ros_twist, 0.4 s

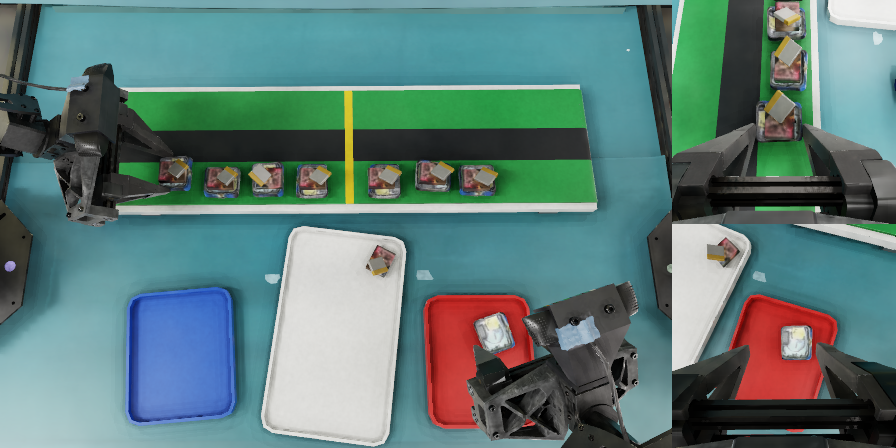R -86 -177 86, 53 25 -81, 32 -94 -8, 57. L 118 212 54, 3 -67 -74, -100 -3 -1, 42. Camera -133 0 685, 28 0 -96, 0 -100 0

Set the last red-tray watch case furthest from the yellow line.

right_twist: {linear: {x: 0.000, y: -0.003, z: -0.006}, angular: {x: 0.00, y: 0.00, z: -0.01}}
right_gripper: {position: 0.058}
left_twist: {linear: {x: 0.000, y: 0.000, z: -0.005}, angular: {x: 0.00, y: 0.00, z: 0.00}}
left_gripper: {position: 0.000}
